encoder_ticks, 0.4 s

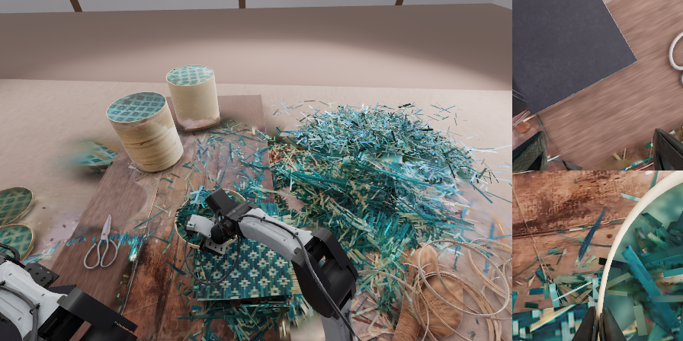R joints 43 112 87 -37 -28 -33, 293 149 134, -1 63 -78, 99 -9 -8, 4. L joints 66 85 76 -57 0 0, 144 546 193, 17 37 -91, 91 -41 0, 71. Camera -79 -11 847, 70 -1 -71, -3 -100 -1
2538,3320,3041,1628,1731,1674,4,2794,3012,2912,1402,2047,2047,71

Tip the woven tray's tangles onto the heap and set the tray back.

2463,3286,3036,1660,1783,1726,0,2794,3012,2912,1402,2047,2047,70
